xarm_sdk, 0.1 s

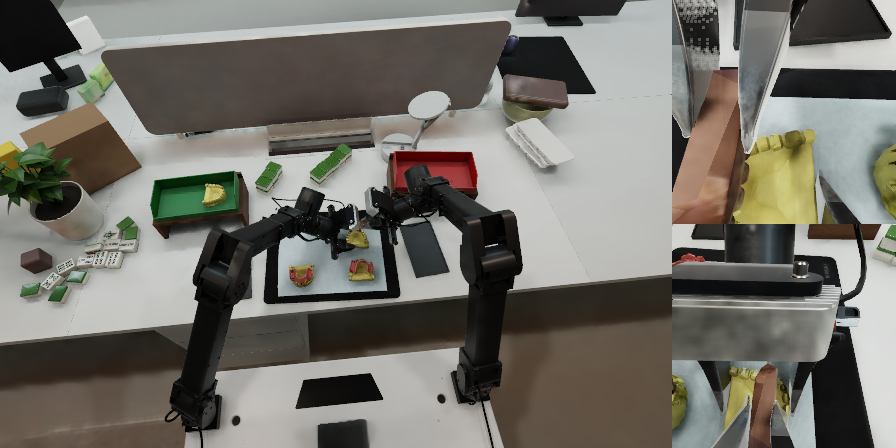R 415 -112 83, 5 83 -55, 100 -5 3, 14. L 407 -82 24, -1 -80 -61, -100 2 -1, 58. Camera -86 -1 887, 53 -3 -84, -9 -100 -2
right.set_servo_cartesian([414.6, -112.4, 83.2, 176.9, -56.3, 89.9])
right.set_gripper_position(131)
left.set_servo_cartesian([407.2, -82.0, 24.0, -179.1, -52.7, -91.9])
left.set_gripper_position(562)

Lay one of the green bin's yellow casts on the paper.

right.set_servo_cartesian([416.3, -110.8, 80.7, 175.3, -56.5, 91.9])
right.set_gripper_position(93)
left.set_servo_cartesian([403.1, -82.9, 23.0, -180.3, -52.8, -91.6])
left.set_gripper_position(508)
